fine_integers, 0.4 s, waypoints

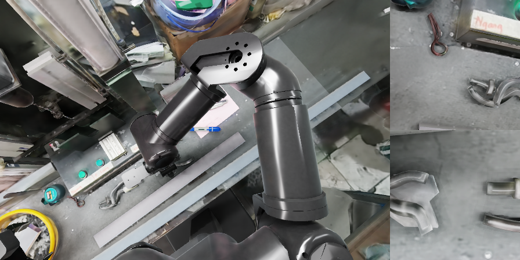R 267 -71 19, 1 9 -100, 100 -7 0, 52. L 279 347 126, 5 -30 -95, -98 -19 0, 107. Camera 192 -151 758, 17 -11 -98, -56 -83 0
26655,-7052,1894,-22547,-20986,-976,5217,27906,34741,12635,22512,-18586,3495,10740

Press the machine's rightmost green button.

26831,-7377,6789,-22809,-20502,-1237,5253,27909,34746,12635,22515,-18585,3492,10710
